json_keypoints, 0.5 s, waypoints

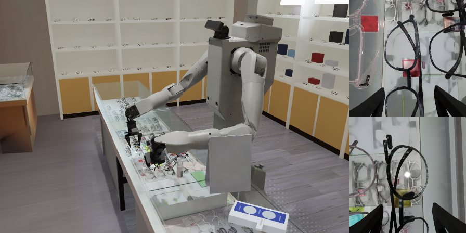R 627 -99 15, -2 42 -91, 100 -2 -3, 59. L 584 189 16, -2 -54 -84, -100 -2 4, 58. Camera 990 1709 877, -31 -89 -34, -94 33 0
{"right": {"points": [629.2, -149.7, 123.7, 587.9, -98.3, 16.0, 666.4, -99.7, 13.9]}, "left": {"points": [586.8, 253.3, 117.4, 545.4, 188.0, 17.8, 623.1, 189.5, 14.8]}}

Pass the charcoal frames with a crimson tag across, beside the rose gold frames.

{"right": {"points": [628.5, -150.4, 120.9, 586.9, -98.6, 13.4, 666.0, -100.1, 11.1]}, "left": {"points": [590.9, 254.1, 112.1, 549.7, 189.1, 12.1, 627.5, 189.9, 9.8]}}
